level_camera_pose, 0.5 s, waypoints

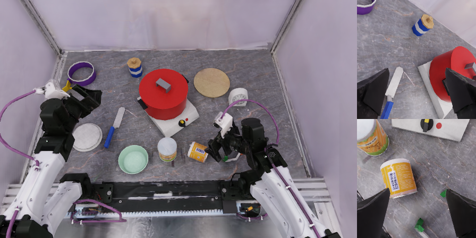R 146 789 322, -67 55 50, 63 6 78, 87. L -321 687 452, 3 25 97, 80 -58 12, 87. Camera 903, 1 88 47, 100 -1 0
R537697330433555550563506578087 L420672363503525597580442512087

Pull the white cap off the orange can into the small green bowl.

R531704323425558533540500592087
